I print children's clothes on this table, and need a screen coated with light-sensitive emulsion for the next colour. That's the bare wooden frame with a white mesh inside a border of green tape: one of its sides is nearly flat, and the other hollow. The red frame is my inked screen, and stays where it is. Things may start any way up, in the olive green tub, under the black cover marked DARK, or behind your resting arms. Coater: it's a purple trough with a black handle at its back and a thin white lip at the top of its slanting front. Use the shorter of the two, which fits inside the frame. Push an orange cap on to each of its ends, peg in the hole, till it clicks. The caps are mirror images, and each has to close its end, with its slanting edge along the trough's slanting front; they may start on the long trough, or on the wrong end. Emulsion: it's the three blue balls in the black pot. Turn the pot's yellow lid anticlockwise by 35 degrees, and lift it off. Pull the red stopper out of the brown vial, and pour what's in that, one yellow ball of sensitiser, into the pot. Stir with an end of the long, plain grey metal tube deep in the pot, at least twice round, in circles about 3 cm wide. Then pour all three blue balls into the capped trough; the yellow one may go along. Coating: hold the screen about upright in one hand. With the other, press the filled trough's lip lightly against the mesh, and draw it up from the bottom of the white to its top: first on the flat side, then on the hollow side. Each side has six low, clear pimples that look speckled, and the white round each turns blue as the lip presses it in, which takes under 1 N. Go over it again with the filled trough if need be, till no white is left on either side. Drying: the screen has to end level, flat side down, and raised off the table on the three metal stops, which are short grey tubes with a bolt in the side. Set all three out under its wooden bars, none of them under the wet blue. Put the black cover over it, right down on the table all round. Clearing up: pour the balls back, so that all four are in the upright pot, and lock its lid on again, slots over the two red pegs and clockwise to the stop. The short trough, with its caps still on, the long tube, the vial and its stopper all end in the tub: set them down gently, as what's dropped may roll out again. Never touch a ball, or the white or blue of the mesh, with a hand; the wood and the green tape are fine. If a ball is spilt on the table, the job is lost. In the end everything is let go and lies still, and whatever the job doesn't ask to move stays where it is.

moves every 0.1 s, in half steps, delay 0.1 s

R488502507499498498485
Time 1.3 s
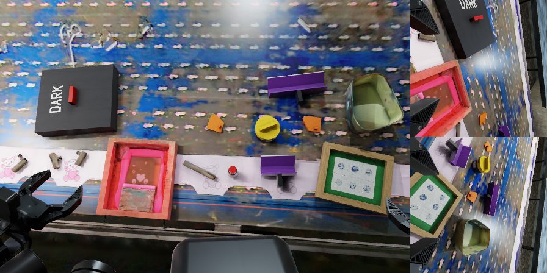C572 R608705275472560575593498536103e570685165 L386706287531559574591503459104e419688176

R476506514499496498485
R444512530496488498487
R420518542493484495494e536480491
R395522554494478494500e552478498
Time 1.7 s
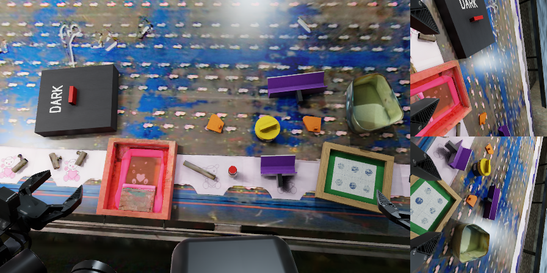C572 R601707279470562573592497540089e572685166 L386706287531559574591503459104e419688176

R383528554492476493500
R379528559490476494500
R378522564492474493500
R378520564493474492500
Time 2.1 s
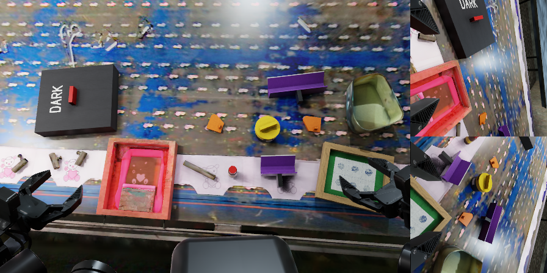C572 R580713291464568563585496553088e583683171 L386706287531559574591503459104e419688176

R378520564494474494500
R378518564494474494500
R383520565493474492500
R381518566495474491500
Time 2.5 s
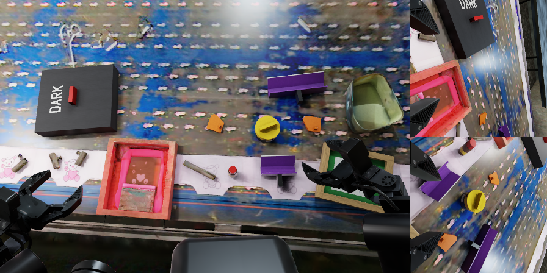C572 R556719303457574552575496566088e593686191 L386706287531559574591503459104e419688176

R384518567495476491500
R384518567494476494500
R386518571496476493500
R386518571495478491500
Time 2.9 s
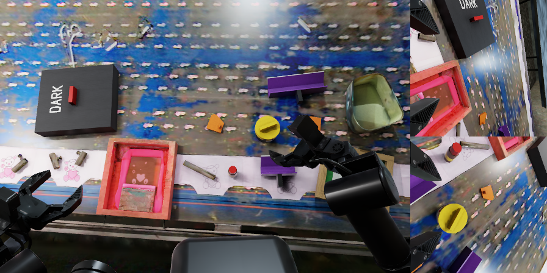C572 R533724315454579541563497578088e594688219 L386706287531559574591503459104e419688176

R385516569493478492500
R383516570493476492500
R385516569495476491500
R390520566495478491500
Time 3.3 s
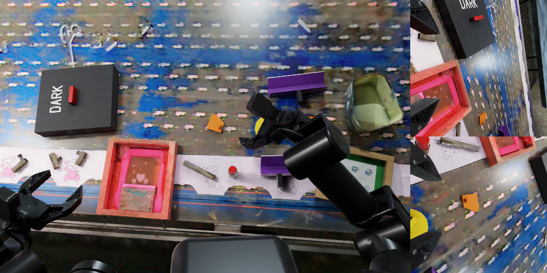C572 R510730328452583528549499587088e582686244 L386706287531559574591503459104e419688176

R393524562494480494500
R414532552496484493500
R434536538497488495500
R464532521498494497500
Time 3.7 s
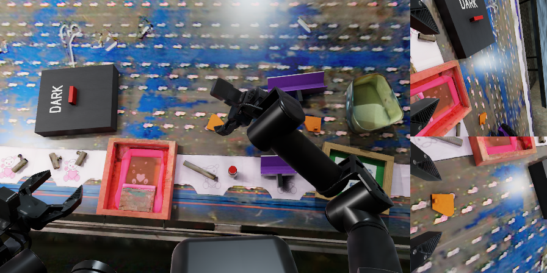C572 R491736338453586519538500593088e567681260 L386706287531559574591503459104e419688176

R481526511
R494514506
R497504502
hold
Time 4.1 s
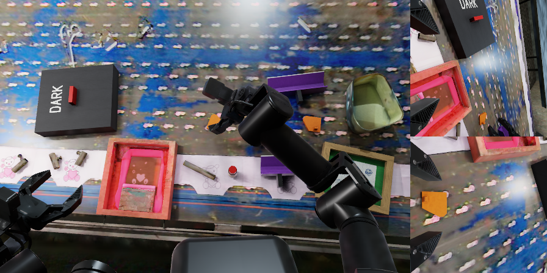C572 R487740340454587518536500593088e562680262 L386706287531559574591503459104e419688176

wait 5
R496510500
R492520498
R486544496
R482562497
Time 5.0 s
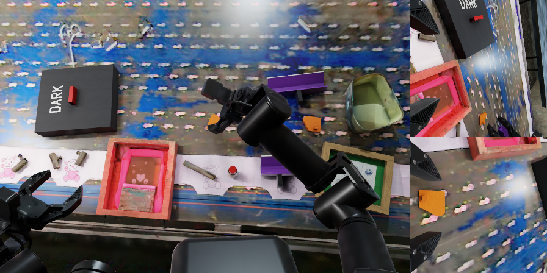C572 R486743341453587519536499593088e560680262 L386706287531559574591503459104e419688176

R482564497
R485554497e486498504
R490536499e497494506
R499520503
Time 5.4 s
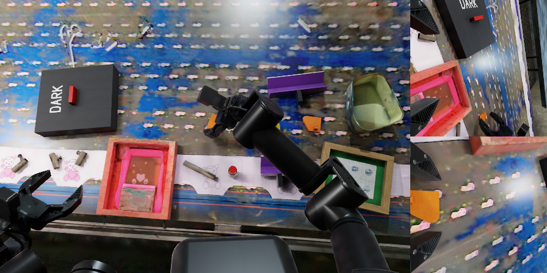C572 R482754341453587518536500593088e556681261 L386706287531559574591503459104e419688176

R499506503
hold
hold
hold
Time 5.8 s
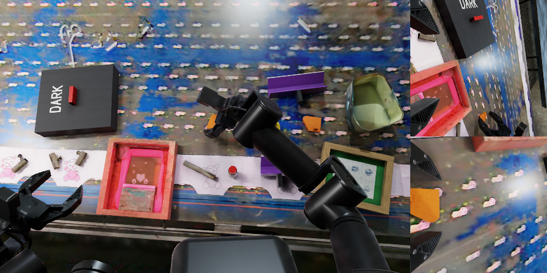C572 R482755342454587518536500593088e556680262 L386706287531559574591503459104e419688176

R500500500501502502460
R500500500501502502460
R501502497498500501460
R502502499500500500460
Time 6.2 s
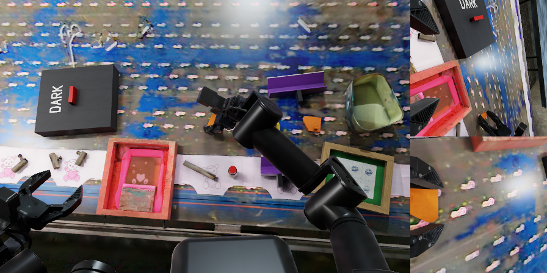C572 R482755342453586519536499593062e556681262 L386706287531559574591503459104e419688176

R502502499500500500460
R502502499500500500460
R503502498500500500460
R503502498
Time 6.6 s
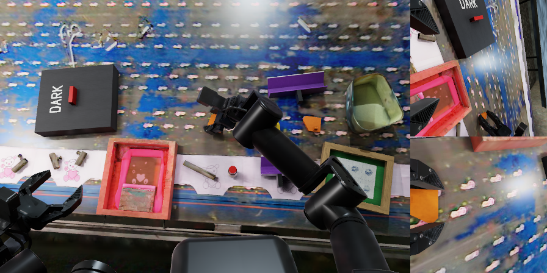C572 R482755342453586519536499593059e556681262 L386706287531559574591503459104e419689176

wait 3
R502494499 L514500504503502501479
R502488499 L525498507505504501479
R500468500498500501490 L556496514511510503482
R500452500498500504490 L578496519515514505492e521482465
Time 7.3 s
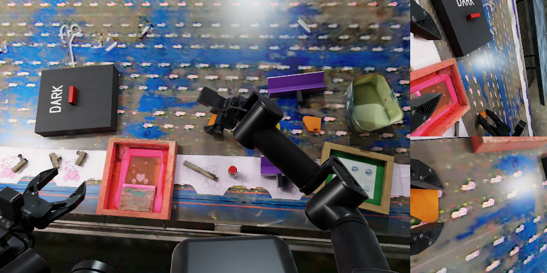C572 R482754341453587518536500593059e557681262 L390706288532557575590505457087e421688175

R505432501493502516490 L601496522517518506500e521474453
R512424497487502529490e551484508 L615502519517522509500
R523422496480504542490e562488499 L621500522520522507500
R530420496475504549490 L622496524521520504500e508476470
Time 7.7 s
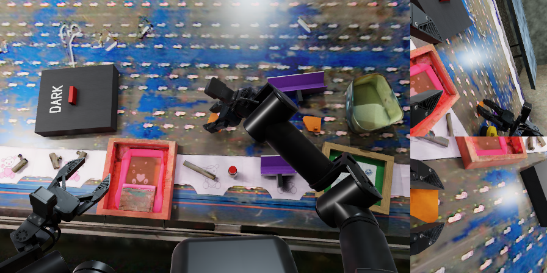C572 R482741338440579510535515592059e563679262 L410704294539549578583518447083e426686169

R533420493471504554490 L621496525519520505500e486472471
R535428489468506556490 L625500520517524509500
R537428488468506556490 L624496523520524507500
R534428487468506556490 L623492526522524506500e462494506
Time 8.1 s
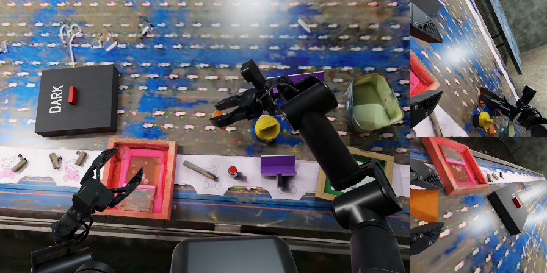C572 R487724335414550497524546585059e572679260 L434703299548539579573531440083e426683166

R532428488469506557490 L620494528520522507500e442496515
R534428487469506557490 L626500522518524508500
R531438489469504550490 L625496525520524507500
R523442489473504546490 L623490528522524506500e454524557
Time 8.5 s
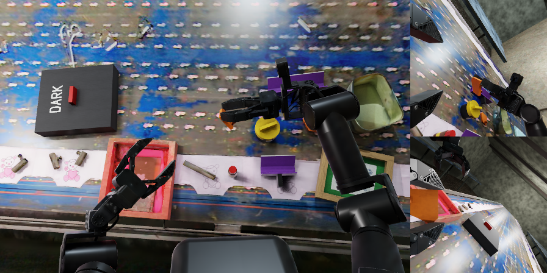C572 R494708332401510492501570571059e573681257 L458702305557531576562545435083e419684170

R515458494481504532490 L618488531522522506500e452528569
R510476494487502521490 L617494530521522509500
R503486498493500511490 L599494535516516504500
L582496538511512503500
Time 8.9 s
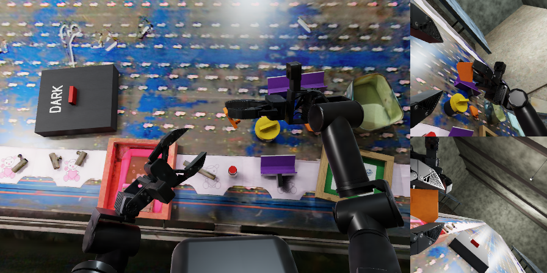C572 R497700330401489494487577563059e573682256 L481701311566523571550557435083e414690182

L550498531507506500500e498522552
Re511492503 L530496524e492512537
Re511492503 L511502512
R503506501 L505500504
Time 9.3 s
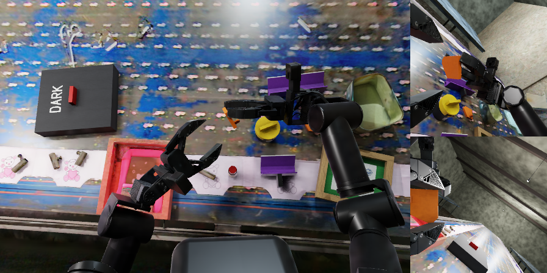C572 R496699330401486494486578561059e573682256 L490701316569521569547560435083e415694191

hold
hold
hold
L511506512499500503500
L525514523499500505500
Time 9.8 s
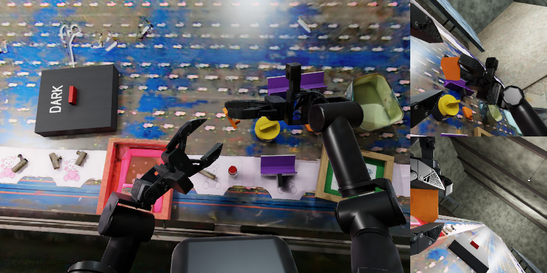C572 R497700330401487494486578562059e574681256 L491701317569521569547560435083e415695193

L542514536
L549512545
L540506537e509514552
L525500527e495506540
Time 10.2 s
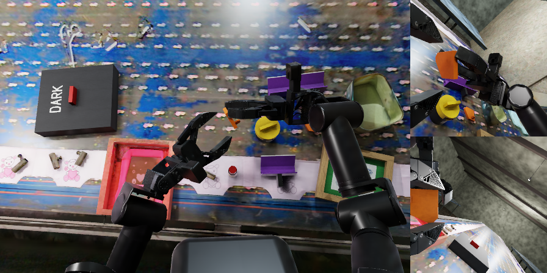C572 R497700330401487494486578562059e574681256 L498705323568523569546560435083e418698200

L511500512
L504498502
hold
hold
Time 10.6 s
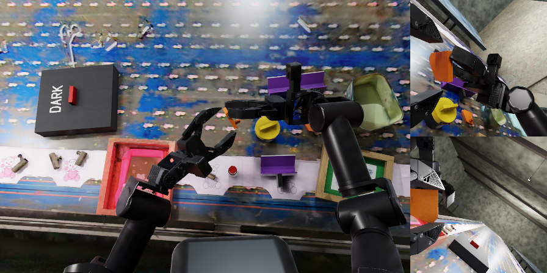C572 R497700330401487494486578562059e574681256 L501705326569523569546560435083e418699204

L500500500498500501460
L500500500498500501460
L502498499500500500460
L502498499500500500460
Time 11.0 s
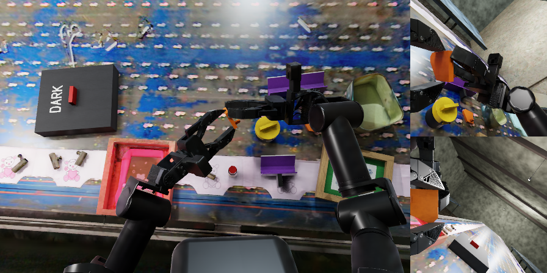C572 R497700330401487494486578562059e574681256 L500705326568524569546560434055e418699204

L502498499500500500460
L502498499500500500460
L502498499500500500460
hold
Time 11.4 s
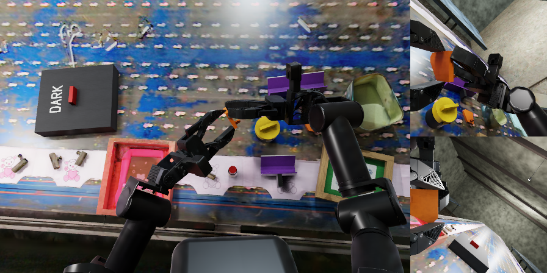C572 R497700330401487494486578562059e574681256 L500705326568524569546560435053e418699204

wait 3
R500500500500500500526
R500500500500500500526
R500500500500500500523
R500500500500500500511
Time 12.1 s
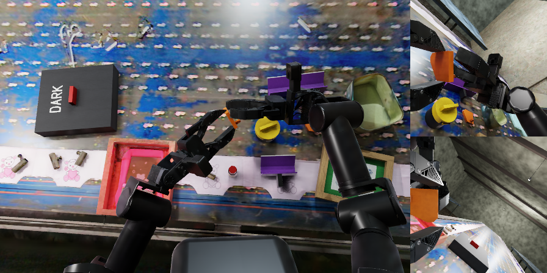C572 R497700330401487494486578562078e574681256 L501705326568524569546560435053e418699204

hold
hold
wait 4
R507502500 L493500500
R514502501 L486498499
